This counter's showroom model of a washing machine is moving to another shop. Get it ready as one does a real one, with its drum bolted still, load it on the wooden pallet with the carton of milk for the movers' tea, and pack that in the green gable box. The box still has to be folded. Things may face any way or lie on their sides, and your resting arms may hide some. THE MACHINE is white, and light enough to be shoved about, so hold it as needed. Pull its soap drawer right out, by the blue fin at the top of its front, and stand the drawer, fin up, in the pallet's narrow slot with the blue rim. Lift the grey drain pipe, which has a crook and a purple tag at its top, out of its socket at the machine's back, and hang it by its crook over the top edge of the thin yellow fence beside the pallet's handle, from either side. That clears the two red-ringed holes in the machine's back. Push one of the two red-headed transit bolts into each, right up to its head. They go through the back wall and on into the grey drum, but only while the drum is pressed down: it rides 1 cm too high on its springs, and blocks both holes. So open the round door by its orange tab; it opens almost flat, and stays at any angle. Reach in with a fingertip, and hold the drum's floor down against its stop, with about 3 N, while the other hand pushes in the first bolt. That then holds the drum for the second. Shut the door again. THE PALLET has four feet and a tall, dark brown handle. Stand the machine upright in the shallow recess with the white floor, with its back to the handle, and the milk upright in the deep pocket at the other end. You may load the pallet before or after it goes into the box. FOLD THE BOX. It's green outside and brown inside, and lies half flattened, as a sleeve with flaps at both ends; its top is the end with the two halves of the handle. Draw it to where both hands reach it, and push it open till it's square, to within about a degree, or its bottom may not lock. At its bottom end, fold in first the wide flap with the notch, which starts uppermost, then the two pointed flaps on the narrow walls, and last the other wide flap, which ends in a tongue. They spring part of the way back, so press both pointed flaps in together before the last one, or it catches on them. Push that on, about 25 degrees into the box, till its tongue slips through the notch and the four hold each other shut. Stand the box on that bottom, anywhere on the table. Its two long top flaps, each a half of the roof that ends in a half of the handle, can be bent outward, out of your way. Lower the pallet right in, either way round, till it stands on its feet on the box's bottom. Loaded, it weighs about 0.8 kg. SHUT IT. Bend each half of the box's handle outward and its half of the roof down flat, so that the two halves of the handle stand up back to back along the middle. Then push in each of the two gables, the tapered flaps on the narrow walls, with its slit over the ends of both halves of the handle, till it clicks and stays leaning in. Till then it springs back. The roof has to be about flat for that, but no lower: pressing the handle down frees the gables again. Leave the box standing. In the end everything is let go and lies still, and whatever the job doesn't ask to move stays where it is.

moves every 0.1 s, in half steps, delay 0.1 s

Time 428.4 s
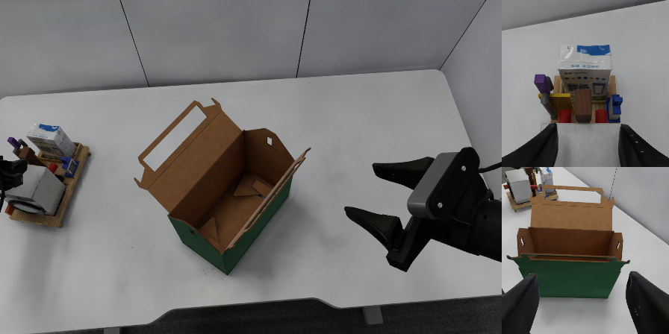C563 R533608299431550553558494581061 L384668340511574567598501483042

L498526532
L498530530
L496526527
L495522525
L495514521
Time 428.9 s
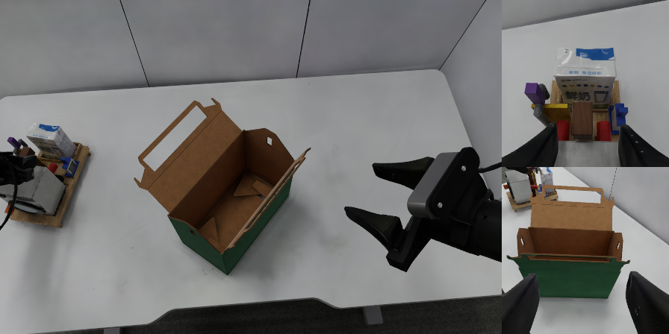C563 R533608299431550553558494581061 L385674345511574567599501483042

L496510518
L493508517
L492508520
L492508520
L492506520
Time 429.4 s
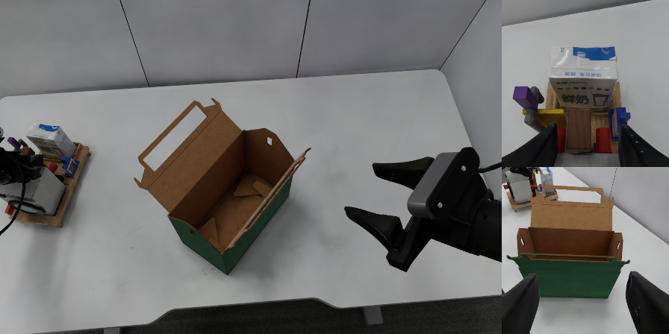C563 R533608299431550553558494581061 L386677348511574566599500483042

L490502516
L490496512
L489494510
L491492509
L491492509
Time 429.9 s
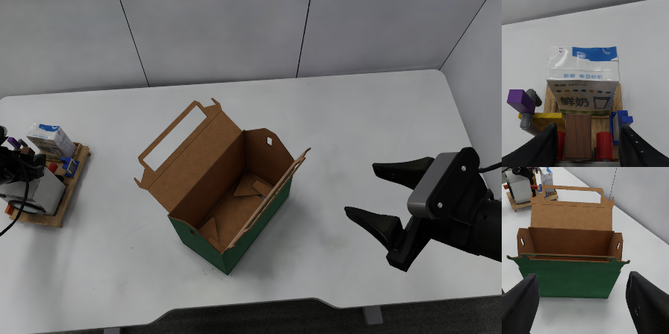C563 R533608299431550553558494581061 L386678349511574566599500483042

L491492509
L490492507
L490492507
L490494507
L490494507
L490494507
L490492507
L490494507
L492494506
L494496505
L494496505
L494496505
L494496505
L494496505
L494496505
L496496505
L496496502
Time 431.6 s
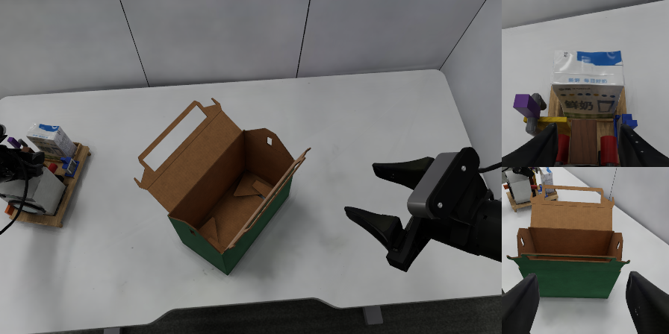C563 R533608299431550553558494581061 L385678350510573567599502484042

hold
hold
hold
L500500500500498500460
L500500500500498500460
L500500500500500500473
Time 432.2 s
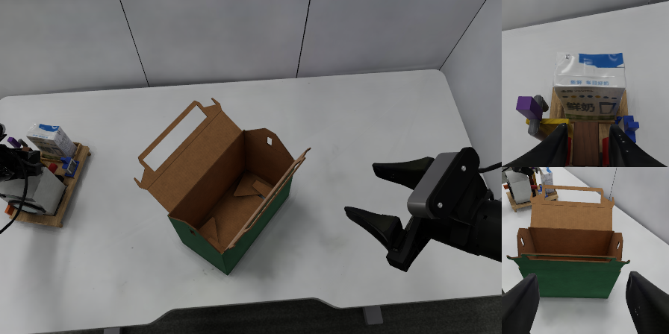C563 R533608299431550553558494581061 L385677350509573567599502484022

L502500499499500498485
L502500499500500500485
L502500499500500500485
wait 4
L501494502503500501490
L500490504504498503490
L500490504
L500490504
L500490504
L500490504
L500490504
L500490504
L499490503
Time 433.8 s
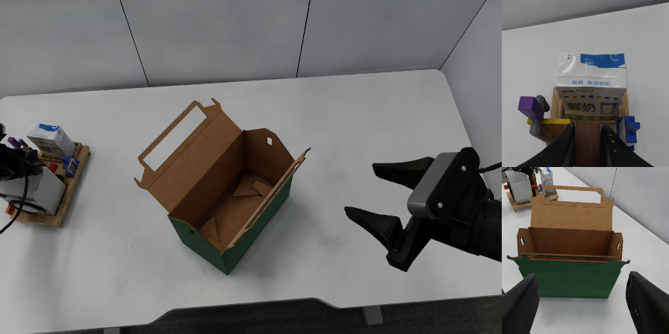C563 R533608299431550553558494581061 L385677350508573568599502486016

L499490503
L498492501
L499490503
L499490503
L499490503
L499490503
L498490501
L498490501
L498490501
L498490501
L499490503
L498490501
L498490501
L496490502
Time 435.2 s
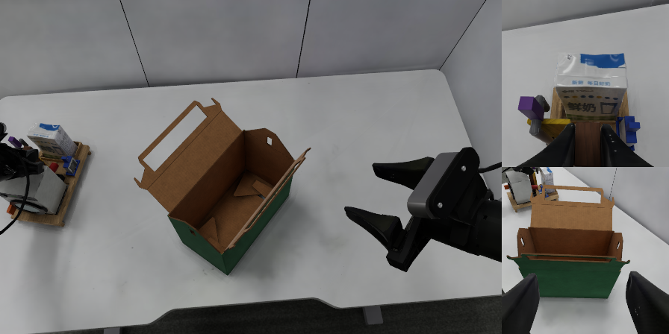C563 R533608299431550553558494581061 L385677350508573568599502486016

L496490502
L498490501
L498490501
L496490502
L496490502
L498490501
L498490501
L496490502
L496490502
L496490502
L498490501
L498490501
L496490502
L496490502
L498490501
L498490501
L498488501
L501488502
L501488502
L501488502
L500488500
L500488500
L500488500
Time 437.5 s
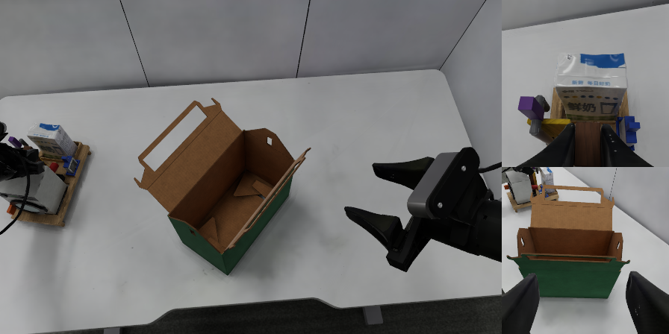C563 R533608299431550553558494581061 L385677350508573568599502487016

L501488502
L500488500
L500488500
L500488500
L500486500
L500488500
L500488500
L501488502
L501486502
L500486500
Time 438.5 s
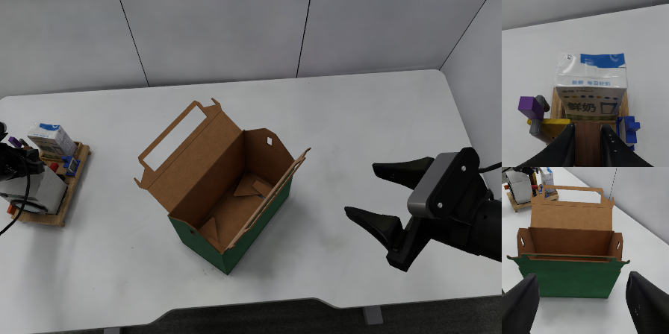C563 R533608299431550553558494581061 L385677350508573567599502487016

L498486501
L498486501
L499486503
L499486503
L498486501
L498486501
L499486503
L499486503
L499486503
L498486501
L498486501
L499486503
L499486503
L499486503
L499488503
L499488503
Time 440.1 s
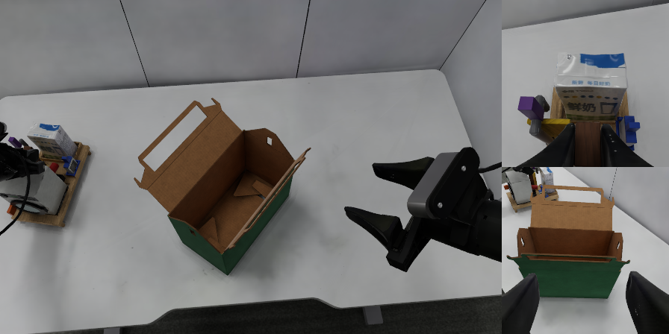C563 R533608299431550553558494581061 L386677350508574567599502487016

L499488503
L499488503
L498488501
L499488503
L499488503
L499488503
L499488503
L499488503
L499488503
L496490502
L496490502
L495490503
L495490503
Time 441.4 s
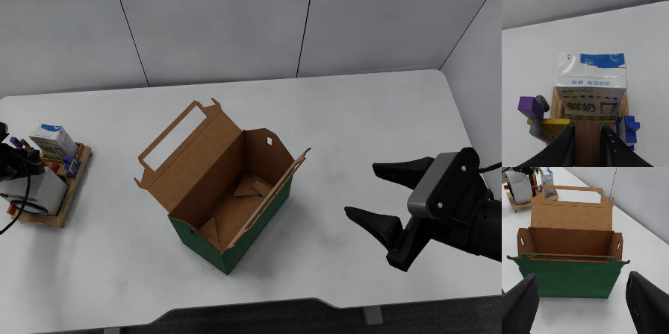C563 R533608299431550553558494581061 L386677350509574567599502485016

L495490503
L493490504
L495490503
L495490503
L493490504
L493490504
L493490504
L493490504
L493490504
L496490505
L497492504
L497492504
L497494504
L496494502
L496492502
L497490504
L499490503
L499492503
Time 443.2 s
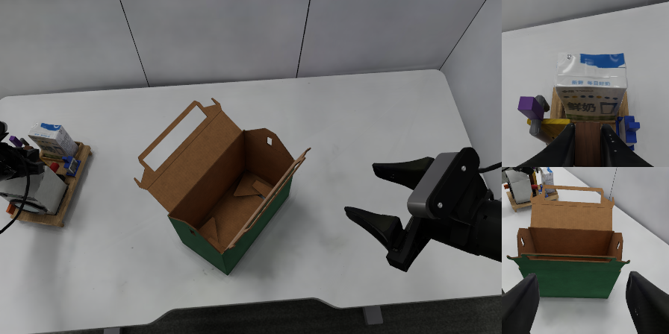C563 R533608299431550553558494581061 L386676350508574567599503484016

L496492502
L496494502
L496494502
L497492504
L497492504
L496492502
L496492502
L496492502
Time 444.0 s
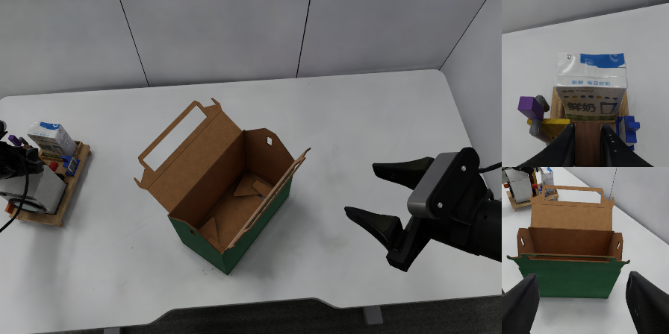C563 R533608299431550553558494581061 L386676350509574567599503484016

L496494502
L497492504
L497492504
L496492502
L496492502
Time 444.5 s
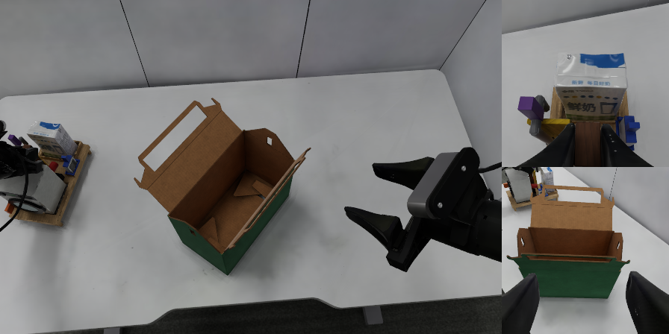C563 R533608299431550553558494581061 L386675350509574567599503484016

L496494502
L496494502
L496492502
L496492502
L497494504
L497494504
L496494502
L495494503
L495494503
L496494502
L497494504
L497496504
L495496503
L495496503
L495496503
L497494504
L496484502
L493474499
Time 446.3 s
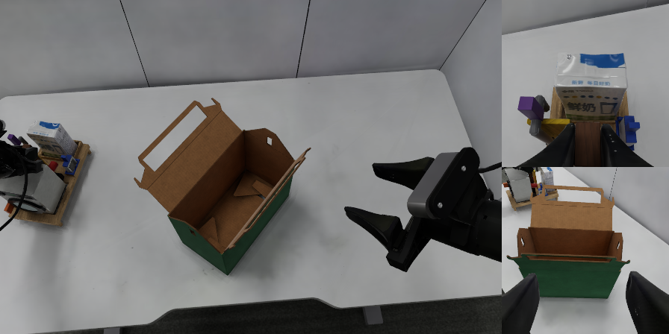C563 R533608299431550553558494581061 L386675350509574567599503484016

L497460499501500497490
L503450501
L508446503
L513446504500500500490
L514448506
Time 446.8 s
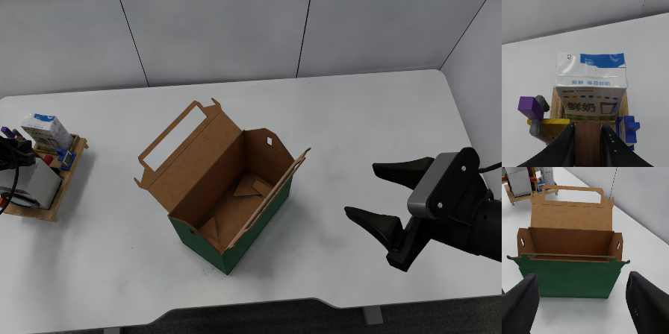C563 R533608299431550553558494581061 L387667350510574567599502483016

L520450508500502500490
L523450511
L523450511502502499490
L524450512
L524448512504500500490
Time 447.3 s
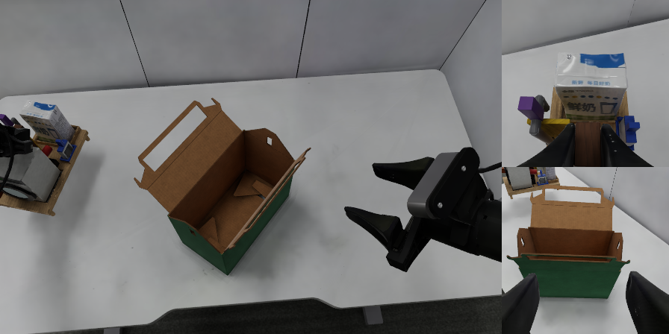C563 R533608299431550553558494581061 L392656351512575565598501480016

L524448512
L524448512504500500490
L522450513
L521452514504500500490
L514460513
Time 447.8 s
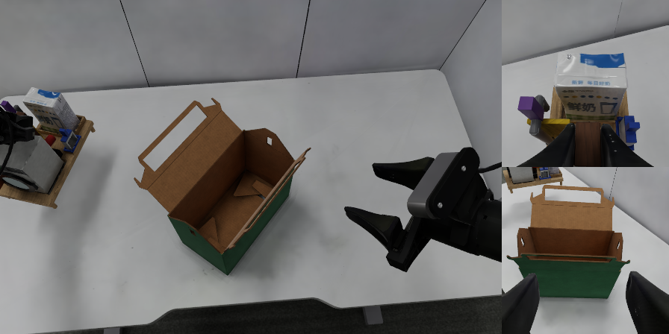C563 R533608299431550553558494581061 L397648352514575564597501478016

L511468512507500501490
L504478512507498501490
L499484512505498502490
L496488511505496502490
L496488511507496501490
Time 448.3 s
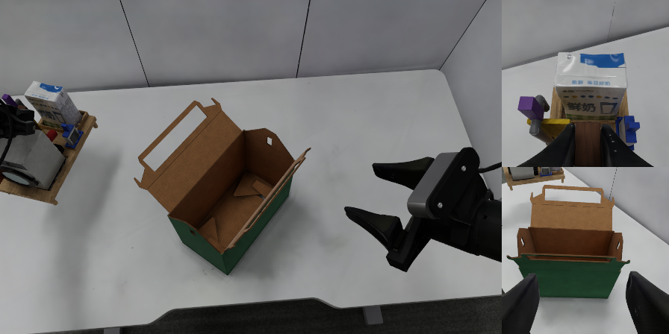C563 R533608299431550553558494581061 L399645352515576564597501476016

L496490513507496501490
L496490513507496501490
L495490512507496501490
L496490513507496501490
L496490513507496501490
L496490513507496501490
L496490513507496501490
L496490513507496501490
L496490511507496501490
L496492511505496502490
L496494506
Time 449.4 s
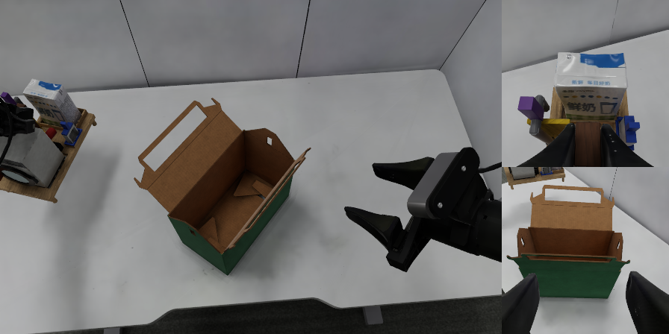C563 R533608299431550553558494581061 L399644353514574565597502477016

L499496503
L499496503
L497496504
L497496504
L496496502
L496498502
L496498502
L496498502
L496498502
L496498502
L509482504503502501490
L523466506
L541446506502506499490
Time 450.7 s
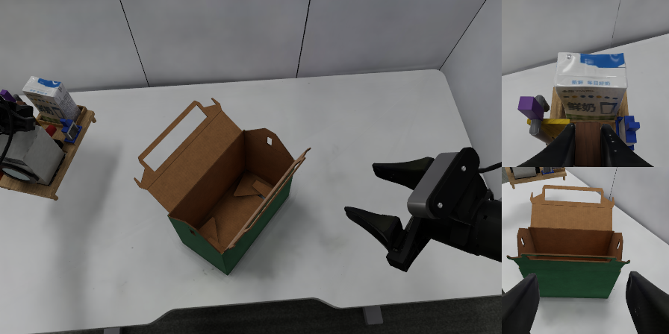C563 R533608299431550553558494581061 L399643354513574566597502478016

L555434506501508497490
L563432504501510497490
L564436503499510498490
L563440504499508498490
L561444505499508498490
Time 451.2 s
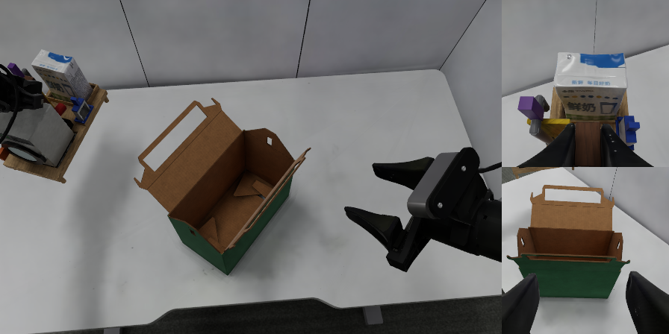C563 R533608299431550553558494581061 L412626356518571568596503471016

L564454506501506497490
L569460508504506498490
L575470507504508498490
L577476506504508498490
L580484502502510499490
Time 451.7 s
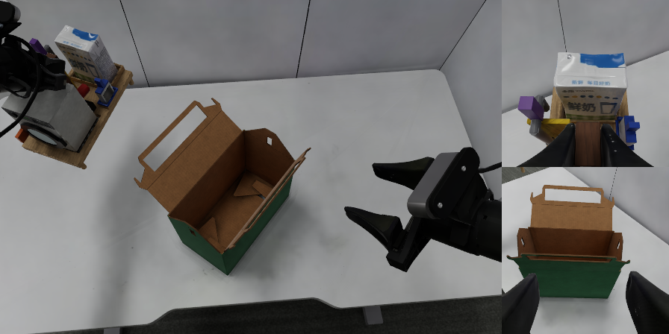C563 R533608299431550553558494581061 L426616356523569569594503466016

L581492501500510500490
L582500499498510501490
L581504497498510501490
L581506492498512501490
L581506488498512501490
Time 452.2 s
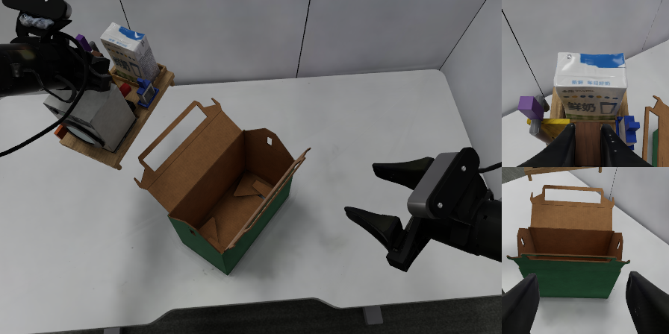C563 R533608299431550553558494581061 L446614354530568566590502456016

L580506484498510501490
L580506482498510501490
L579504478499510503490
L578504476499510503490
L574502474499510503490
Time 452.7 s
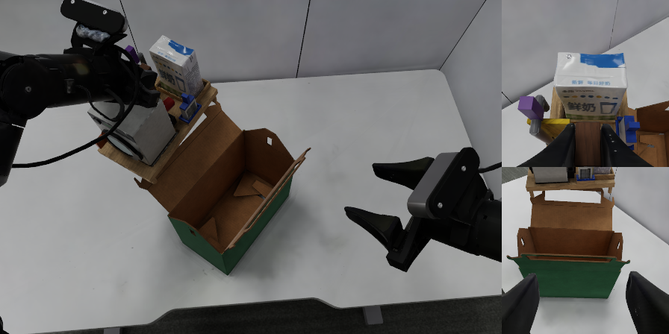C563 R533608299431550553558494581061 L465614347537570561585501447016

L573504472501510502490
L572506470499508503490
L573510467499506503490
L570514465
L568520466497498504490
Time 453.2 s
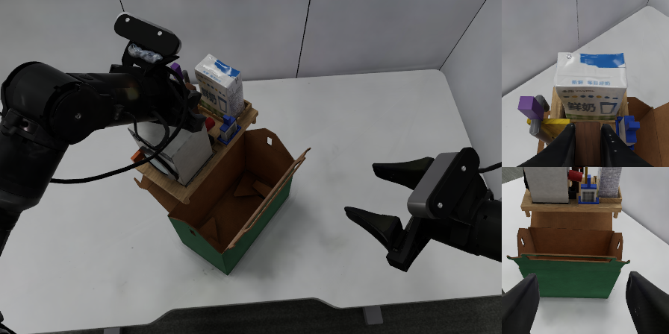C563 R533608299431550553558494581061 L481614337542571557581500441016

L560528467498496505490
L553530471498496505490
L537530481499496507490
L527522491503496505490
L513514503505496504490
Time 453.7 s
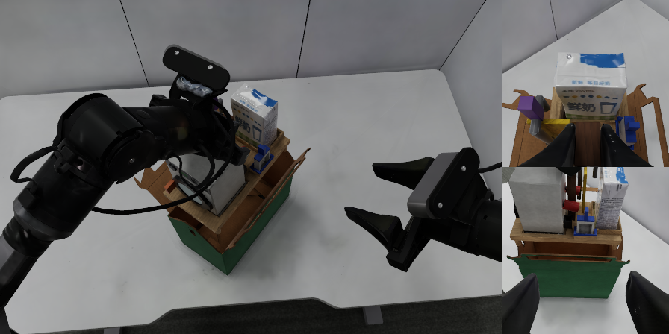C563 R533608299431550553558494581061 L492618329541573554580499441016

L504512512505496504490
L499508516505496504490
L497506517506498504490
L497506517506498504490
L497506517506498504490
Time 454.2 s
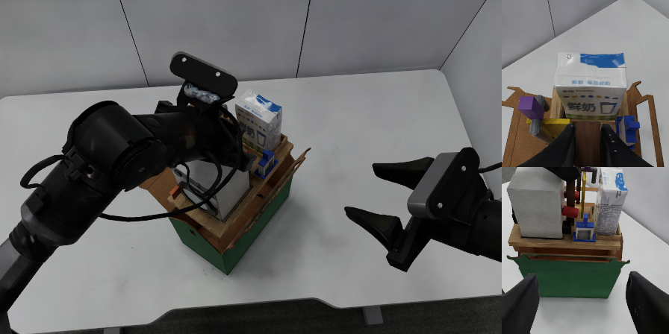C563 R533608299431550553558494581061 L494619328541573554581498441016

L497506517505498504490
L497506515505498504490
L497504515505498504490
L497506515505498504490
L497506515505498504490
L497506515505498504490
L497504515505498504490
L497508520507496505490
L497512521507496505490
L497516524507496505490
L498522523507498505490
